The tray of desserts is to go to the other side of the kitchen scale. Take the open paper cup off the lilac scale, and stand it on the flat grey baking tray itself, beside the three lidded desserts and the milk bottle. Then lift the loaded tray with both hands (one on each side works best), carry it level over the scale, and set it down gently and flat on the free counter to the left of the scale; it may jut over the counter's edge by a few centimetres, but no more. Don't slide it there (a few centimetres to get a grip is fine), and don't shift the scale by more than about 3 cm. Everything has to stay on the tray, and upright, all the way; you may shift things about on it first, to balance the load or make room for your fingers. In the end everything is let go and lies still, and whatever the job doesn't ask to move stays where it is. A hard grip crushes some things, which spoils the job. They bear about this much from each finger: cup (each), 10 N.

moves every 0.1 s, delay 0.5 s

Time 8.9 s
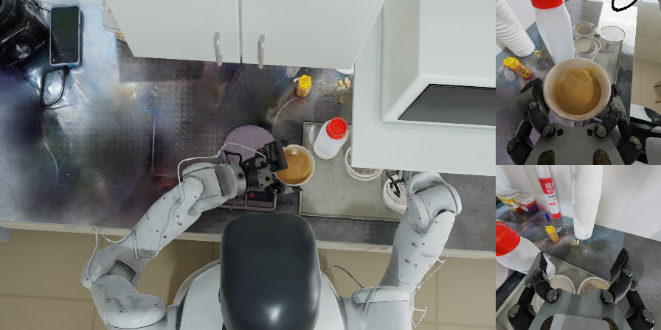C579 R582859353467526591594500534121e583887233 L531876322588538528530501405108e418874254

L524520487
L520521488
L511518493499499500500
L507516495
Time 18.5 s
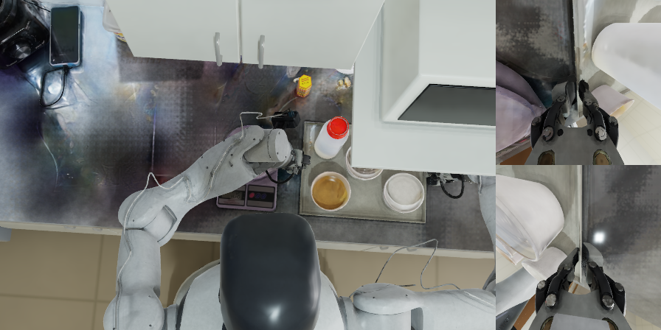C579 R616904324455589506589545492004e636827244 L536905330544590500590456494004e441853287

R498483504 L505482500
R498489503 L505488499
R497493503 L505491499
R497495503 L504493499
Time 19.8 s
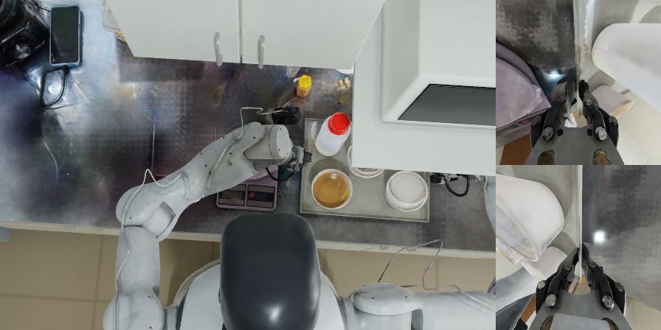C579 R615895323455589505589545492004e637823243 L536896329543590500590457494004e441850289

R497499501 L503498498
R497499501 L503498498
R497499501 L503498498
R497499501 L503498498
R497498501 L503498498
R497498501 L503498498
R497499501 L503498498
R497499501 L503498498
R494496501 L500495498
R491493502 L497493498
R482490503 L488489499500499499497
R475488504501498501497 L481488498
R467490504501497501497 L473490499
R462492505501497501497 L468493499500499500497
R459495505501497502497 L466496498
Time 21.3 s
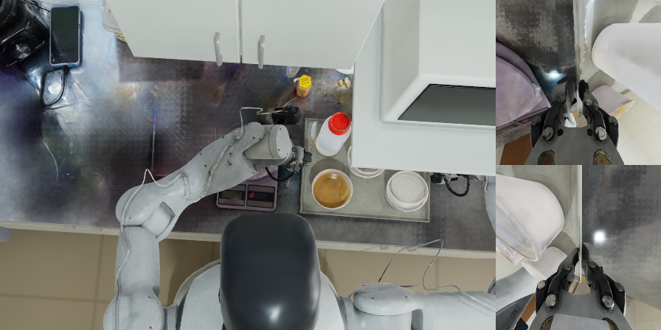C579 R615894323455589505589545492004e637822243 L536895329543590500590457494004e440850289

R459497504501497502497 L466498498500499499497
R459498504501497501497 L466499497499499499497e467494491
R459497504501497501497 L466499497e467492491
R459497504501497502497 L465499499501499500497
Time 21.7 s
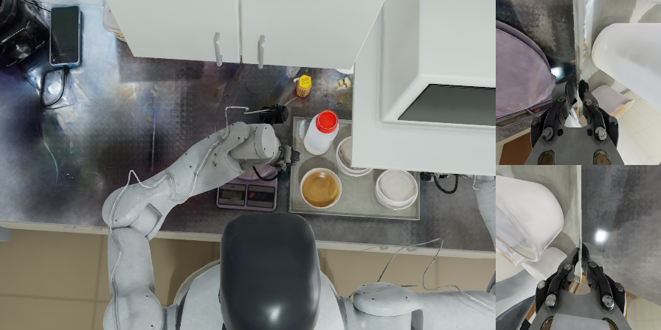C579 R604891325456590504589544493004e637824244 L525891329544590501590457495004e430849288

R459498504501496502497 L465500498
R459498503501497502497 L466500498500499500497
R459498503500497501497e492511517 L466500498
R459497503500497501497e492509519 L466500497500499500497
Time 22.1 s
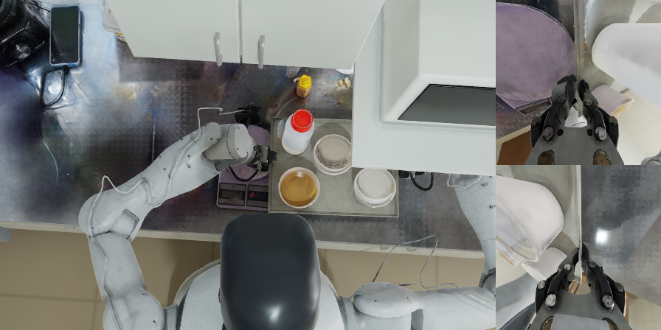C579 R592890326456590504589544494004e636829247 L512891329544590501590456498004e419848285

R459497504501497501497 L466499497500498500497e473489484
R459497504501497501497 L466499498e474487484
R459498504501496502497 L465500498500499500497
R459497503501496502497 L466500498
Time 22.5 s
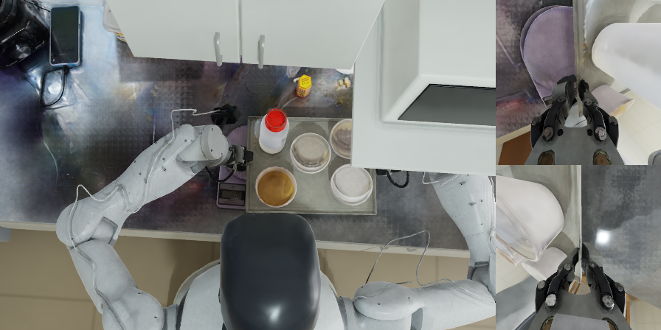C579 R578891328455589503589545496004e633836252 L498891329544590503590456499004e407846280

R459497502501497501497e488503522 L466500497499499499497
R459497503501497501497e488500523 L466500497
R460497503500497501497 L466500497499498500497
R460497503500497501497 L466500497e482485482
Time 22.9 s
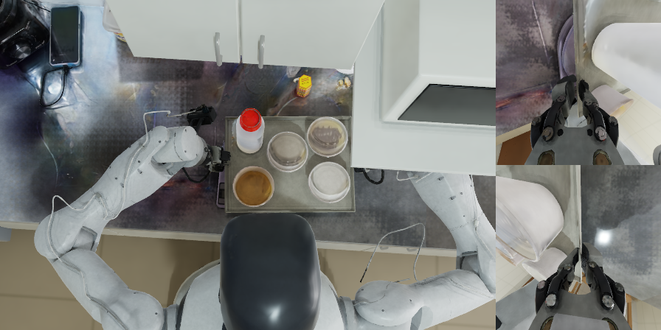C579 R563890330455589502589545498004e629840259 L484891329544590504590456501004e397842273

R460497503501497501497 L467500497e483485482
R459498503501497501497 L466500497500499500497
R459498503500497501497e481497525 L466500497500498499497
R459497503500496501497e481494525 L466500497
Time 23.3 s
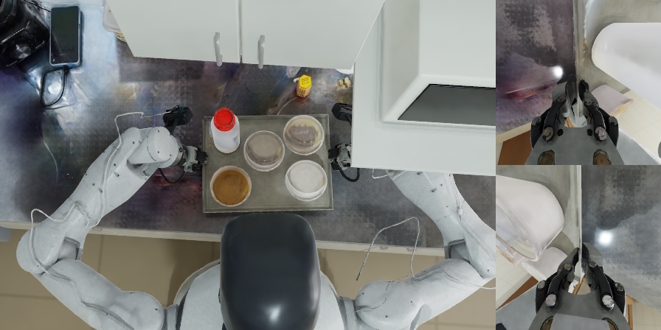C579 R549890331455589501589545500004e624843268 L469891329544590505590456503004e390839266

R461496504501496500497 L467499498499498499497
R460497504501497501497 L467500497
R460498503501497501497 L467500497499498500497
R460498503501497501497 L467500497499498499497
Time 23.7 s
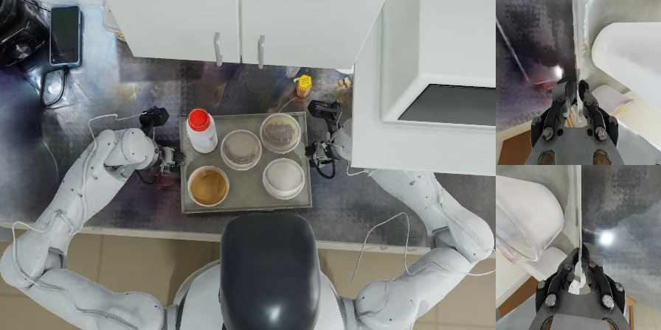C579 R535891332455589500589545502004e617846276 L455891328543590506590457504004e383834259

R459497504501497501497e473494521 L467500497500498499497
R459497503500497501497e473492521 L466500497500498499497
R461496503500497500497 L467499497499498499497
R460496503501497501497 L467499498
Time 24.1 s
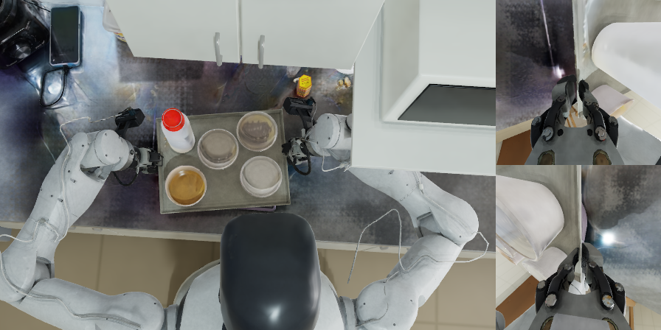C579 R520891334455589499589545505004e608845285 L441891328543590507590457507004e379830252

R460497504501497501497 L467499498499498499497
R460497503501497501497 L467500497499497499497
R460497503501497500497 L467500497
R460497503501497500497 L467499498500498499497
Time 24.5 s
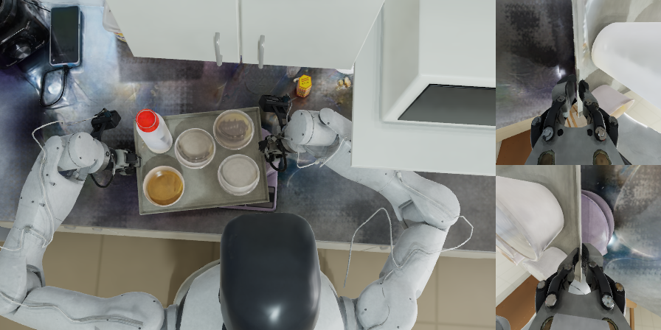C579 R506891335455589497589545507004e598845292 L427891327543590508590457509004e377827247

R460496503501497501497 L467499498500497499497
R460496503501497501497 L467499498
R460497503501497501497 L467499498500498499497
R459498503501497501497 L467500498500497499497
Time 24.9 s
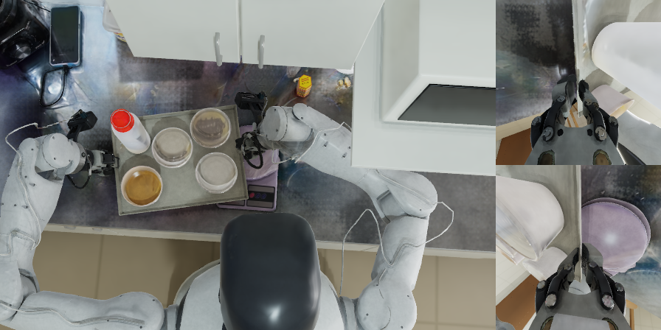C579 R492891337455589496589546509004e586844298 L413891326543590509589457511004e375824244

R460499503501497501497 L467501499
R466507502 L472510499
R473514502501498501497 L480517500500498499497
R482514500 L489517499
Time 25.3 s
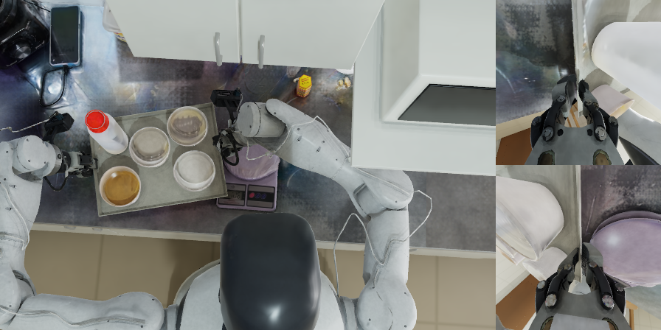C579 R478891339455589495588545512004e573843301 L399891326542590510589457513004e375823242

R488513498 L495516499e501500505
R492513498 L498516499e501499505
R493512498e493501499 L499514499
R493509498e493499499 L499511499
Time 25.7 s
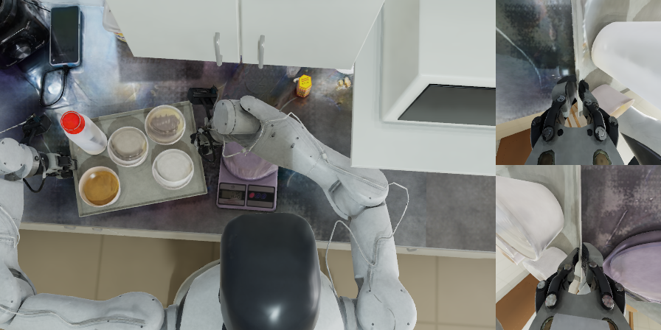C579 R465893340455589495588546514004e560842302 L386893325542590511589456515004e375823242

R494505499 L500508500
R494504498 L501507499
R495504498 L501508499
R495505497 L501509499
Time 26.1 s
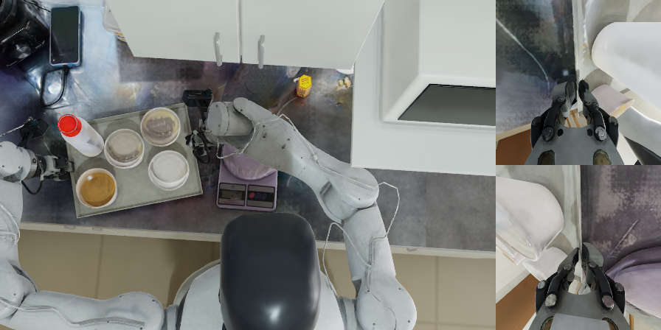C579 R462900341455589494588546514004e556844300 L383899325542590511588456517004e375824244

R495503498 L501506499
R494502498 L501505499
R495502498 L501506499
R495501498 L502505499
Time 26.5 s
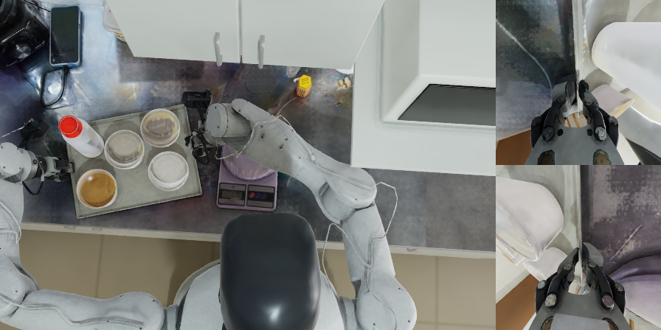C579 R461903341455589495588546514004e555844300 L383902325542590512588456517004e376825245

R495500497 L502503499
R496500497 L502502499
R496500497 L502502499
R496500497 L502502499
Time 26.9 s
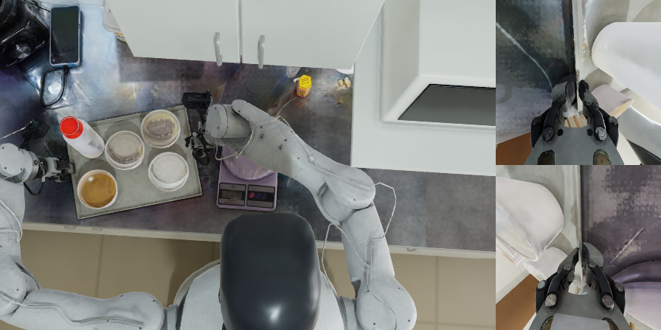C579 R461905341455589494588546514004e554845300 L383904325542590512588456517004e376826245

R496500497 L502502499
R496500497 L502502499
R496500497 L502502499
R496500497 L502502499
R496500497 L502502499
R496500497 L502502499
R496500497 L502502499
R496500497 L502502499
R496499497500498500515 L502502499499500500515
R496498497500498500515 L502501499499500500515
R496498497500499500512 L501500499500500500511
L497500498
R503496500 L494495497
R506491501 L491491496
R512478503 L485478495
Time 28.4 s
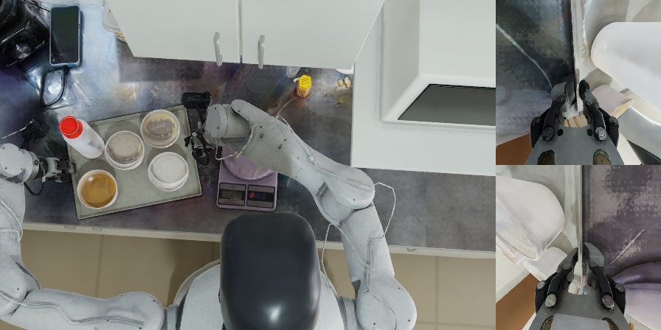C579 R460904341454589494587546515011e554845300 L383905326543590511588456516011e376826245

R517470504 L481467495
R519464506 L478461496
R519463505 L479460496
R514472505 L483471497
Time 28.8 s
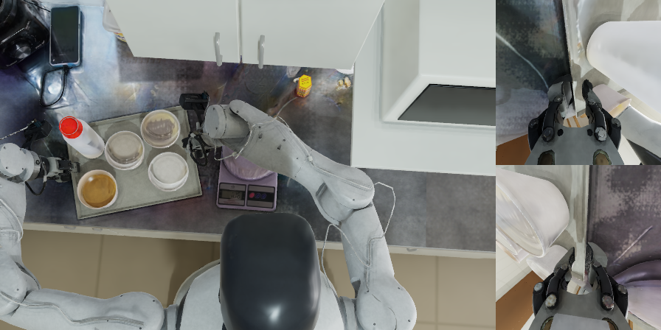C579 R460902340454589493587546515018e554844300 L384904325544589511588455516017e376825245

R509483504 L487481499
R505495502 L492492498
R504500503 L493497498
R503502502 L494500497
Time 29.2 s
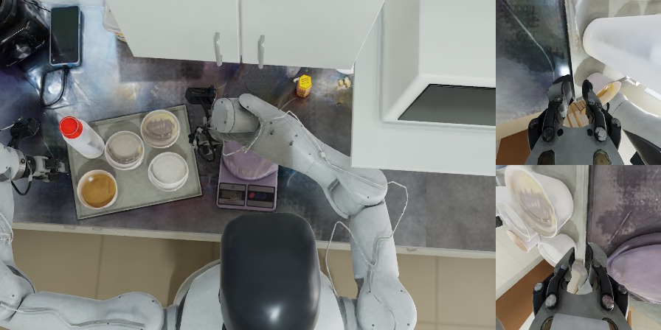C579 R466890340454589493587547515018e560840302 L379891323544589511588455515018e375822243

R503502502 L494500498
R502502502 L495500498
R502502502 L495500498
R502502502 L496500498
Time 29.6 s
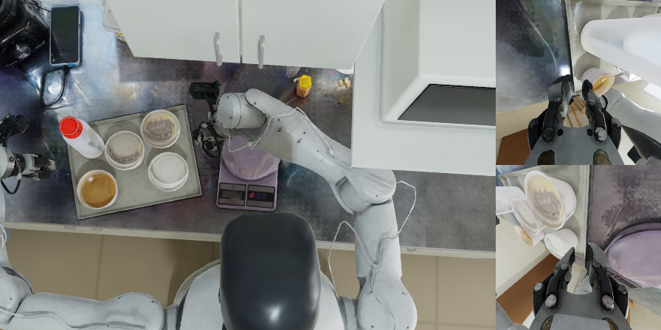C579 R468883341454588493587547516018e563836304 L376884323544589511588455515018e374820243

R502502501 L497500499
R501501501
hold
hold
hold
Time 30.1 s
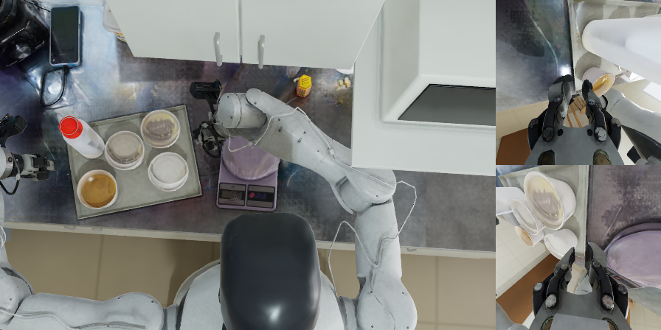C579 R468883341454589494587546516018e563836304 L375884323543589512588455516018e374820242

hold
hold
hold
hold
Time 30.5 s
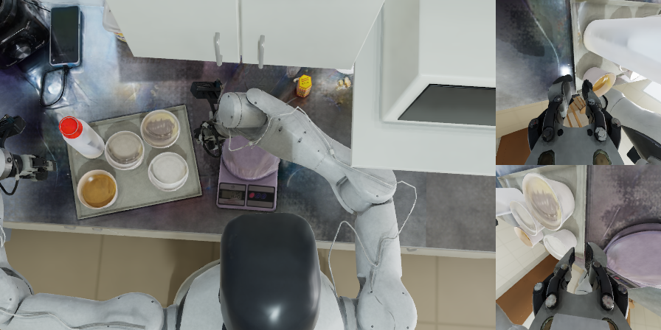C579 R469884341454589494587546515018e564836304 L375884323543590512588456516018e374820242

hold
hold
hold
hold
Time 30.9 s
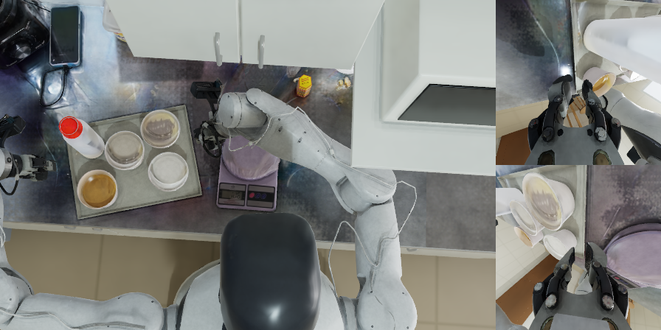C579 R469884341454589494587546516018e564836304 L375884323543590512588456517018e374820242

hold
hold
hold
hold
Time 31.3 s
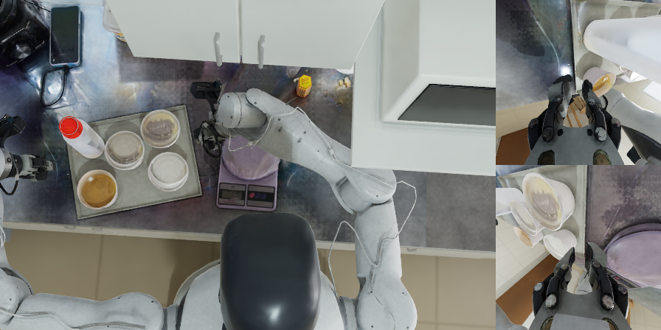C579 R469884341454589494587546516018e564836304 L375884323543590512588456517018e374820242

done
